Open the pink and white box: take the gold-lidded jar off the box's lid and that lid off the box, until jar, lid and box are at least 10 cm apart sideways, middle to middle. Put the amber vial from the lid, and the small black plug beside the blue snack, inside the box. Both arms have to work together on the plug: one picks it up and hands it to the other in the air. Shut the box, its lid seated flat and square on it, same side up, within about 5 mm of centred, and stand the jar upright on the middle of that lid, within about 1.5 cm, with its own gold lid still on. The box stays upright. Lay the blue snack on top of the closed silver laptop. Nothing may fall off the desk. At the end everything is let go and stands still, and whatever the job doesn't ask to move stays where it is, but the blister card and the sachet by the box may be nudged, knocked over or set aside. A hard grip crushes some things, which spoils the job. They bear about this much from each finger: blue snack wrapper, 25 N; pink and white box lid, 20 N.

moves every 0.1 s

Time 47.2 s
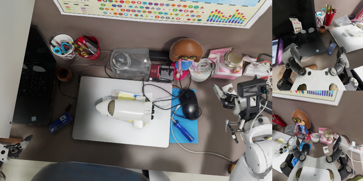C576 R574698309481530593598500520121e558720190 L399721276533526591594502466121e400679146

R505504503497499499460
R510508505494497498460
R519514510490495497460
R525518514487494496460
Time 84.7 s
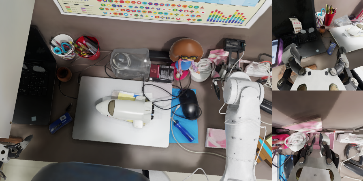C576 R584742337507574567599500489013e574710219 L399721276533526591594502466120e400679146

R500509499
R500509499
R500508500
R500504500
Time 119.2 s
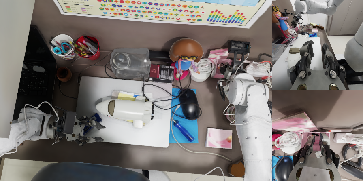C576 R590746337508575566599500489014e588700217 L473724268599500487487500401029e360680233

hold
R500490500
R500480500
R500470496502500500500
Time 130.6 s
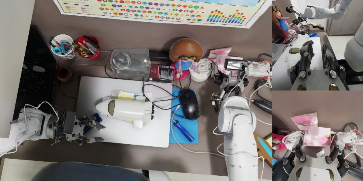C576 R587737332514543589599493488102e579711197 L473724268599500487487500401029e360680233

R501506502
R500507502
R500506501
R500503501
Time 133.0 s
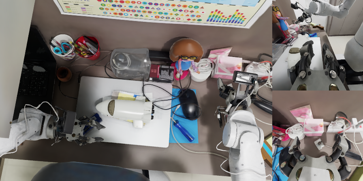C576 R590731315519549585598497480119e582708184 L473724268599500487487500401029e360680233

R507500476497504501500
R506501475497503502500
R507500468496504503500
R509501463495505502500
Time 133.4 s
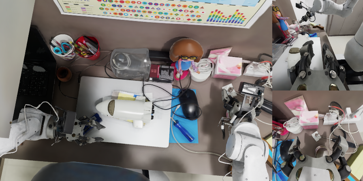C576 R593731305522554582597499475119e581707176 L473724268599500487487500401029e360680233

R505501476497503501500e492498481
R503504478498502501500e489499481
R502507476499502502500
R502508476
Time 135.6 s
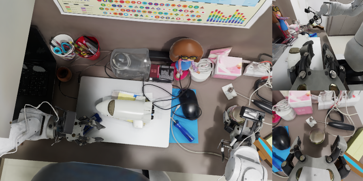C576 R595741286525558578595500470112e572703159 L473724268599500487487500401029e360680233

R500511504500500501492
R500508503500500501492
R500507503500500500492
R499508503500500500492
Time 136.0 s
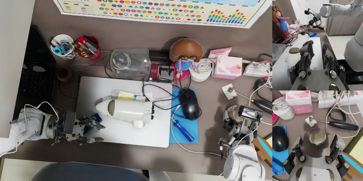C576 R595745287525557578595500470101e572704160 L473724268599500487487500401029e360680233

R500508503499500500492
R500508503499500500492
R500504503500500500492
R500502501500500500492
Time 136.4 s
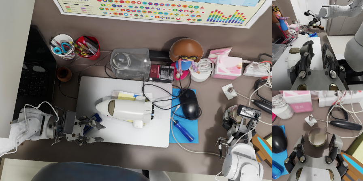C576 R595747288525558578595500470090e572705161 L473724268599500487487500401029e360680233

R500500501500500500492
R500500500500500500495
hold
hold
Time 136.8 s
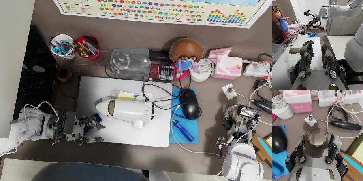C576 R595747288525558578595500470085e572705161 L473724268599500487487500401029e360680233

hold
R500500500500500500492
R500501500500500500492
R500501500500500500484
R500500500500500500484
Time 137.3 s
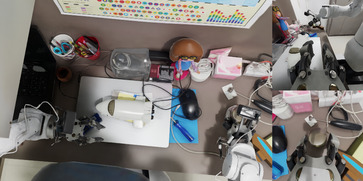C576 R595747288525558578595500470071e572705161 L473724268599500487487500401029e360680233

R500500500500500500484
R500500500500500500484
R500500500500500500492
R500500500500500500492
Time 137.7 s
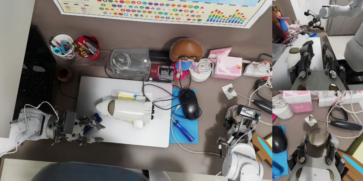C576 R595747288525558578595500470069e572705161 L473724268599500487487500401029e360680233

R500492502500500500492
R500484503
R501470507
R502460509
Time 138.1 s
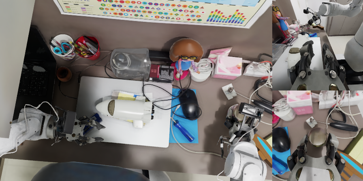C576 R594740289524559577595500470069e574705163 L473724268599500487487500401029e360680233

R502456513
R501457515
R498462525
R496467534
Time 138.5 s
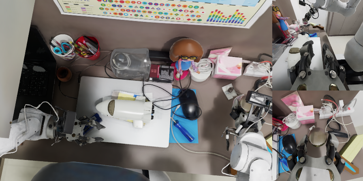C576 R594726296524559577595500469069e580705171 L473724268599500487487500401029e360680233

R493479539
R494489539
R494495532
R494495532e499506534
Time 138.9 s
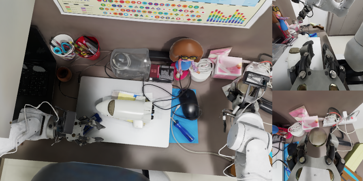C576 R592723310524559577595500470068e585706186 L473724268599500487487500401029e360680233

R494496535e497507537
R493497532
R494497532
R494497531
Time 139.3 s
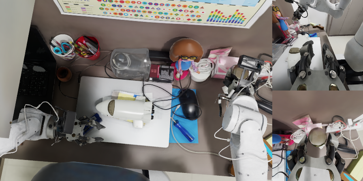C576 R589723322524558577595500470068e584708199 L473724268599500487487500401029e360680233

R495496528
R496497520
R497501515
R498504512
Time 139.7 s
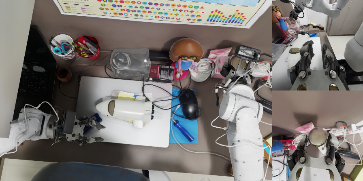C576 R588723329525558578595500470068e582708206 L473724268599500487487500401029e360680233

R498505511
R498504509
R499501507
R499502504
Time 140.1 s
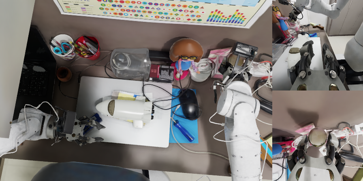C576 R588725333525558577595500470068e581709209 L473724268599500487487500401029e360680233

R500504502
R500506500
R500507500
R500505500
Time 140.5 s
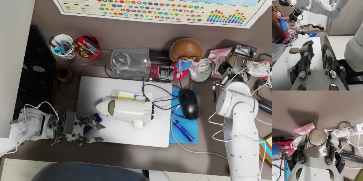C576 R588727333525558578595500470068e580709209 L473724268599500487487500401029e360680233

hold
hold
hold
hold
R499500500500500500520
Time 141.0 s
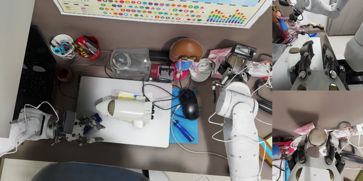C576 R588727333525558578595500470070e580710209 L473724268599500487487500401029e360680233

R499500500500500500520
R500500500500500500514
hold
hold
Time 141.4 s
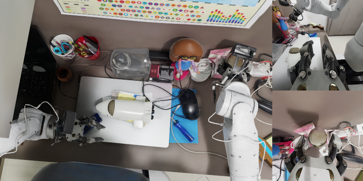C576 R588728333525558578595500470086e580710208 L473724268599500487487500401029e360680233

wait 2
R500494496
R499487492
R499479485
R498476480502500500500
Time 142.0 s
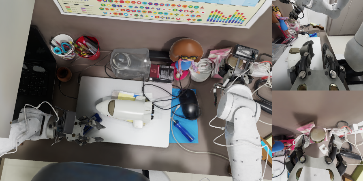C576 R587722329524558578595500470086e582709205 L473724268599500487487500401029e360680233

R496477474504500499500
R495482471504500498500
R496489477503500499500
R497491481503500499500
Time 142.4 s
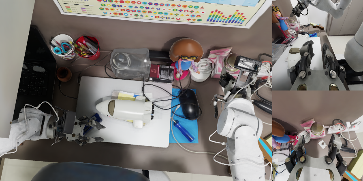C576 R585715319525553581595500470086e584708196 L473724268599500487487500401029e360680233

R497491482503500499500
R497492483
R498494486502500499500
R498495490
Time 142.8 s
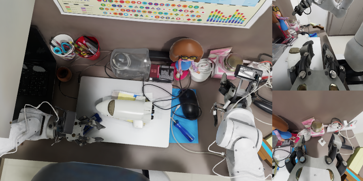C576 R583712313526550583596500470086e584708190 L473724268599500487487500401029e360680233

R499498494
R500497495501501500500
R500496494
R499496494502500500500
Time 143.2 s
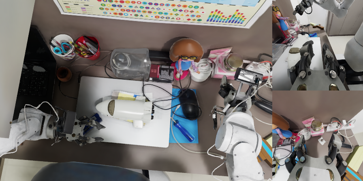C576 R583711311526549583595500470086e584708187 L473724268599500487487500401029e360680233

R499496494
R498497493
R499498495
R500499498
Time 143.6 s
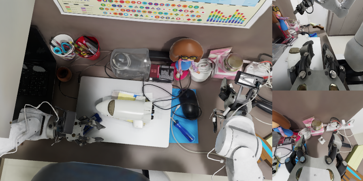C576 R583710309526548584595500470086e583708185 L473724268599500487487500401029e360680233

hold
hold
hold
hold
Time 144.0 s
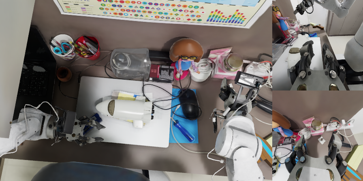C576 R583710309526548584595501470086e583708185 L473724268599500487487500401029e360680233

hold
hold
hold
hold
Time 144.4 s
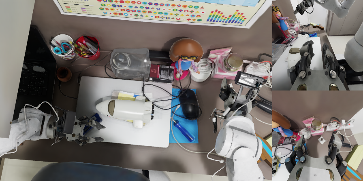C576 R583710309526548584595501470086e583708185 L473724268599500487487500401029e360680233

hold
hold
hold
hold
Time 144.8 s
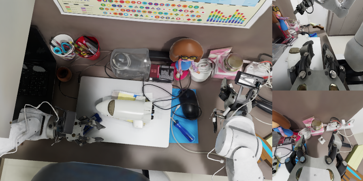C576 R583710309526548584595501470086e583708185 L473724268599500487487500401029e360680233

done
